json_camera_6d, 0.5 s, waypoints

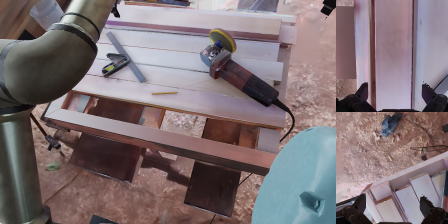R 397 -264 561, 12 31 94, -67 73 -15, 87. L -176 -397 907, 17 43 88, -28 88 -38, 88. Camera 768, -16 -43 -89
{"right": {"position": [0.397, -0.264, 0.561], "rotation": [0.734, 0.611, -0.298, -0.668, 0.729, -0.151], "gripper": 0.087}, "left": {"position": [-0.176, -0.397, 0.907], "rotation": [0.944, 0.185, -0.274, -0.283, 0.881, -0.379], "gripper": 0.088}}

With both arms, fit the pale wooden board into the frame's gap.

{"right": {"position": [0.297, -0.306, 0.766], "rotation": [0.944, 0.187, -0.273, -0.284, 0.881, -0.379], "gripper": 0.087}, "left": {"position": [-0.176, -0.397, 0.906], "rotation": [0.944, 0.185, -0.274, -0.283, 0.881, -0.378], "gripper": 0.088}}
